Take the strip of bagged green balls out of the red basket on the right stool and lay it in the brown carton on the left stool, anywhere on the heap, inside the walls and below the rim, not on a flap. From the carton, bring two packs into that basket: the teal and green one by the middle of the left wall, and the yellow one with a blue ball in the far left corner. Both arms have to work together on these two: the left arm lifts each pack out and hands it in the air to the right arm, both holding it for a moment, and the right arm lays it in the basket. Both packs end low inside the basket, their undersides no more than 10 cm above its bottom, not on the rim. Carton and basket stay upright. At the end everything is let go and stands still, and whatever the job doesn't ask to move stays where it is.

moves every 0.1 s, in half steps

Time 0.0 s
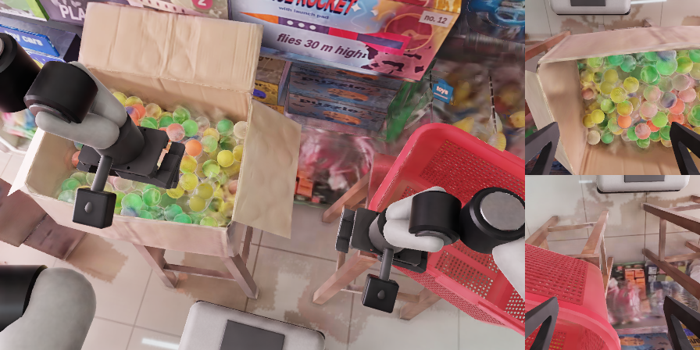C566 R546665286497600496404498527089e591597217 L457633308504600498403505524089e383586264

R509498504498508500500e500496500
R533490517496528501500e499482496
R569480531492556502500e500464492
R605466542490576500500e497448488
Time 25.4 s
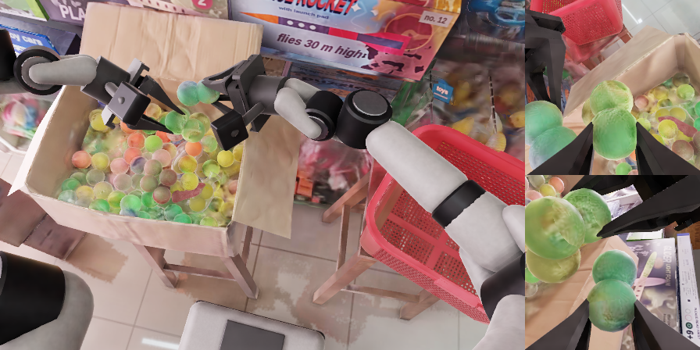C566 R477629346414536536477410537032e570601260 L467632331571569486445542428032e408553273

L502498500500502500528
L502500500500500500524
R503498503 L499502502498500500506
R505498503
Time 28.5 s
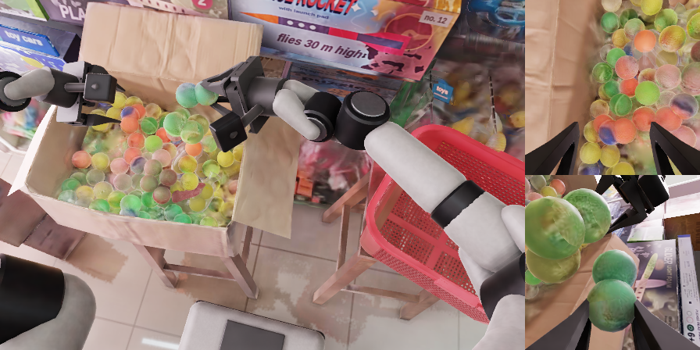C566 R476629345414537535477410537032e570601260 L430656354551582527491536407057e401561274

L419608524519468535500e490536517
L421590521523474536500e489536515
L428572516526482533500e491534514
L437556511526488531500e491532513
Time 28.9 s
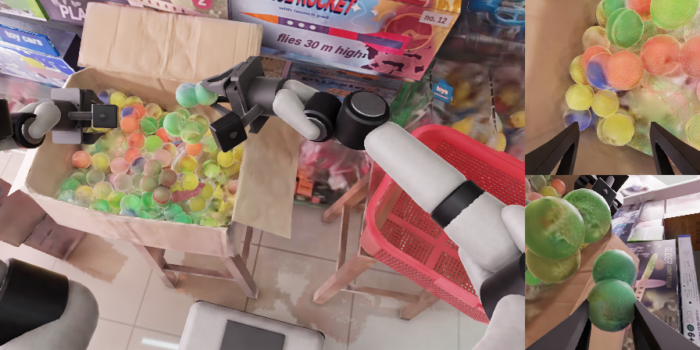C566 R476629345414537535477410537032e570601260 L414673359523584548497550414057e399568277

L449542508523492527500e492528510
L461528507522496521500e494524508
L472518505516500517500e495518505
L486510503509502512500e497512503
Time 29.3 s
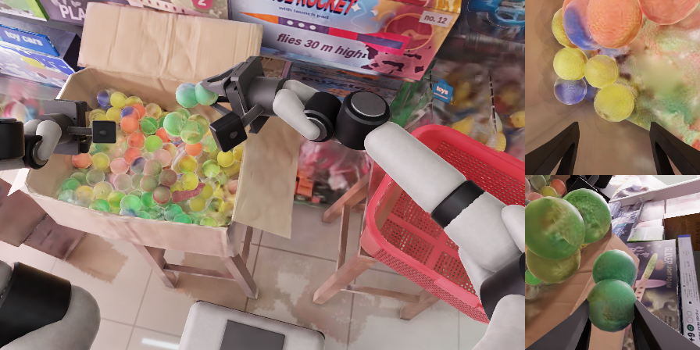C566 R476629345414537535477410537032e570601260 L406678360510580559492560420057e398572278

L497504503505502505500e499506502
L503500503
hold
hold
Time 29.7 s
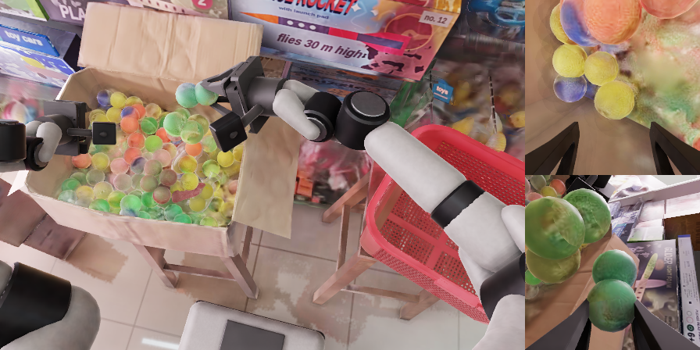C566 R476629345414537535477410537032e570601260 L405678360509579560491561421057e398572278

hold
hold
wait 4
R510504506498504500490e501500498
R537512518493512496490e510494489
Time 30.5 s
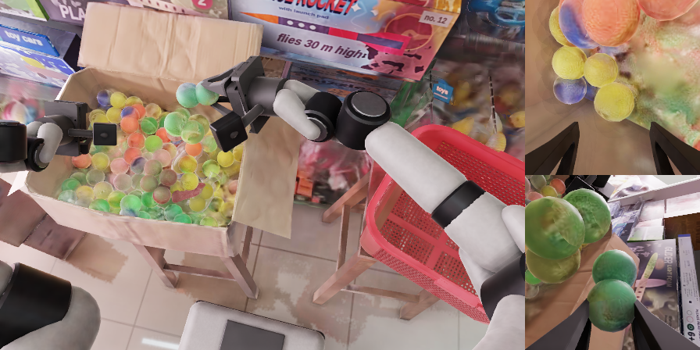C566 R478630346414537536477411538032e571600259 L406678360509579561491561422057e398572278

R580522532487526489490e523484476
R628532543480542484490e534474461
R667538542475552481490e541464447
R701540531468560479490e543454438
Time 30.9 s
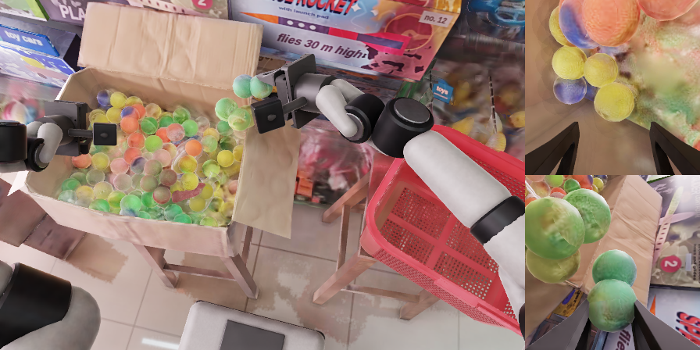C566 R504637354433552552483420558032e577595251 L406678360509579561491561422057e398572278

R729540510464566478490e540448428
R748536481460572479490e538442419
R757528448456576482490e532440410
R751518416454576487490e523438408
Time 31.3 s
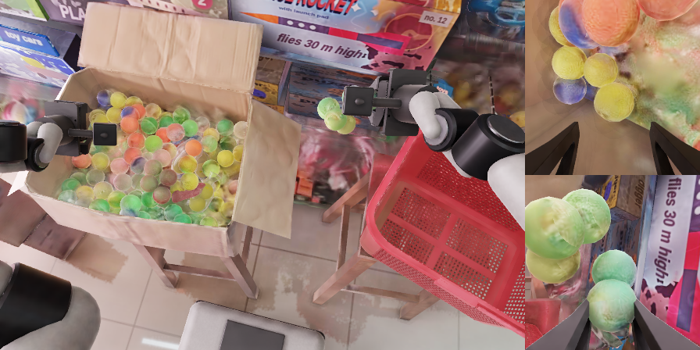C566 R553644348471576557511443582032e584584235 L406678360509579561491561422057e398572278

R734510386455576492490e512438406
R708496365458574498490e504440406
R674490351461570501490e497444410
R640488349464564505490e491452420
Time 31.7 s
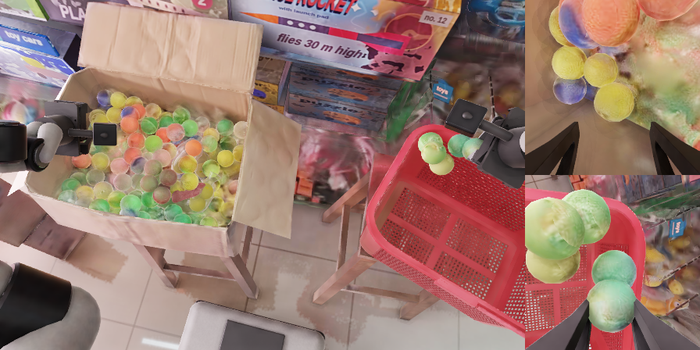C566 R593644321497592540553468578032e585573217 L406678360509579561491561422057e398572278

R606482359471556507490e487458429
R574482379478546510490e486466442
R546484409483534508490e488474458
R524490447491520504490e492486475
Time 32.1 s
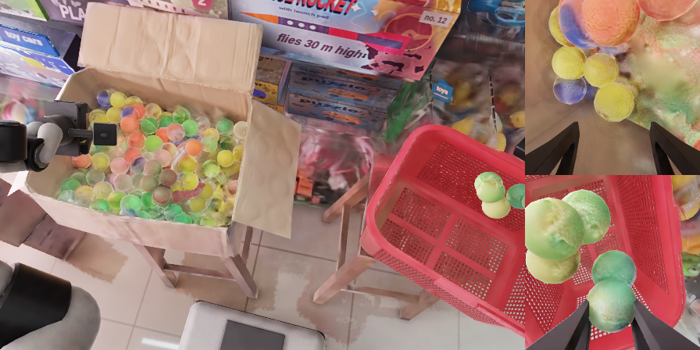C566 R607641299502597525576482563032e582567207 L406678360509579561491561422057e398572278

R507496478497508503490e496494491
R499500494
hold
hold
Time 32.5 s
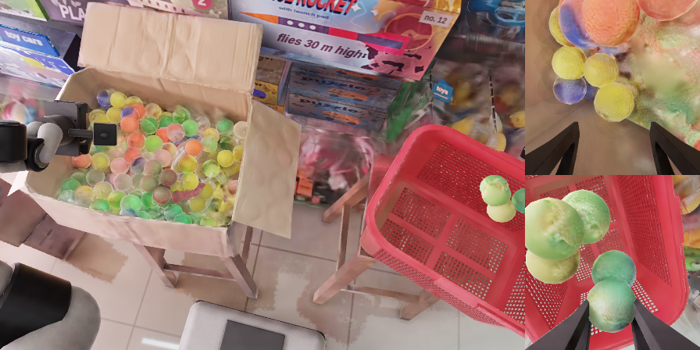C566 R608641298502597525577483561032e582566206 L406678360509579561491561422057e398572278

hold
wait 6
R507516502e504506507
R525558510e512524524
R545616514e523548544
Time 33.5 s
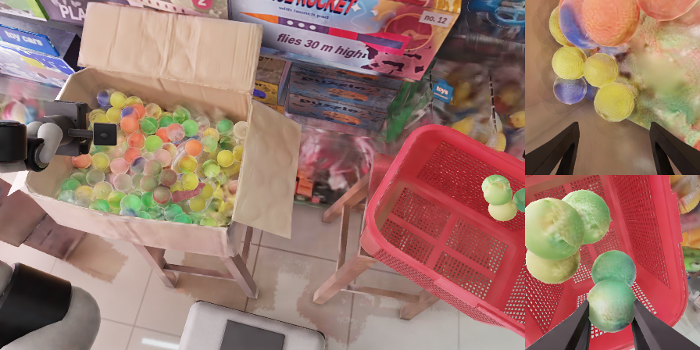C566 R611646300502597526577482561032e583570208 L406678360509579561491561422057e398572278

R553676506498498499490e528574557
R549710488e529594559
R536720469e522604550
R517708451e513602538
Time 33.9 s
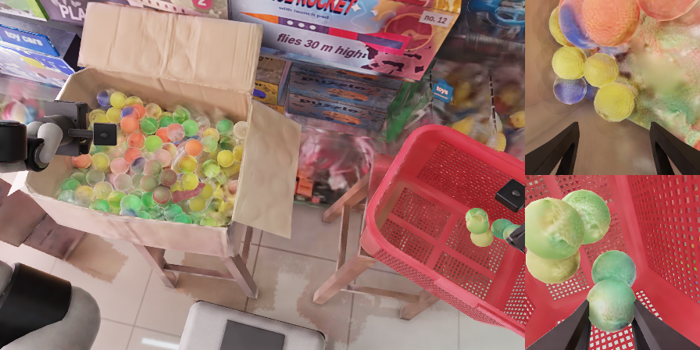C566 R621686296502597525577483561032e588586218 L406678360509579561491561422057e398572278

R506666449e506586525
R499606463499500502490e503556514
R499544486e501524504
R501506504
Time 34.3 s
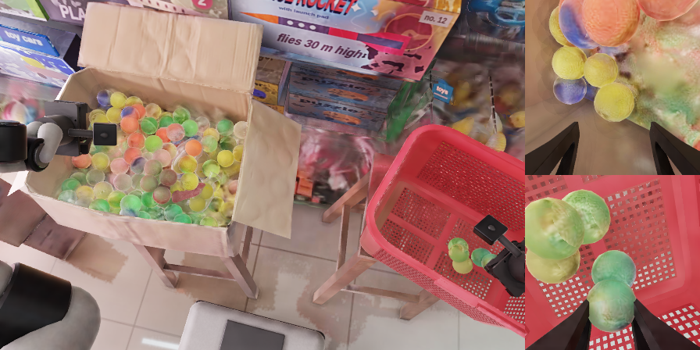C566 R621705289500597523578486561032e589597221 L406678360509579561491561422057e398572278

R504494509
R503498503
R503498503
R501498504
R503498503
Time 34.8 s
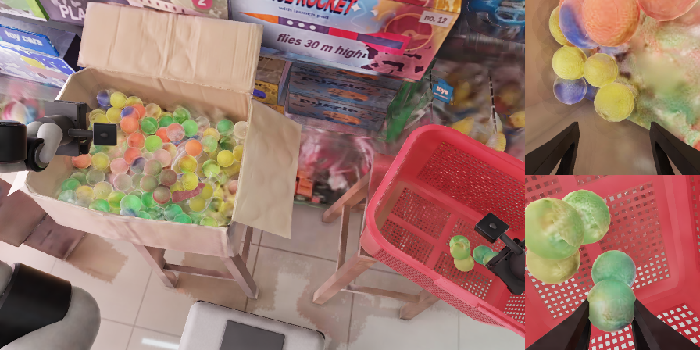C566 R622705290501597524578484561032e589597221 L406678360509579561491561422057e398572278

hold
hold
hold
hold
R500506500 L504508507498498500500
